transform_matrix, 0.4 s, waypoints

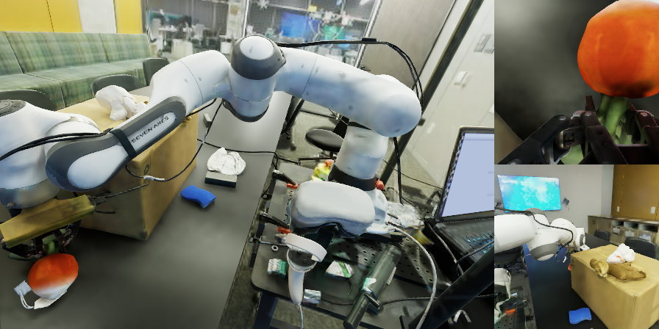R 636 405 55, 0 -2 -100, 43 90 -2, 29. Camera 179 664 566, 17 -86 -49, -95 -28 15
matrix: -0.901 0.434 -0.001 0.636 0.434 0.901 -0.021 0.405 -0.008 -0.020 -1.000 0.055; gripper: 0.029

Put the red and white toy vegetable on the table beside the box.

matrix: -0.897 0.442 -0.006 0.632 0.442 0.897 0.003 0.413 0.006 0.000 -1.000 0.042; gripper: 0.000
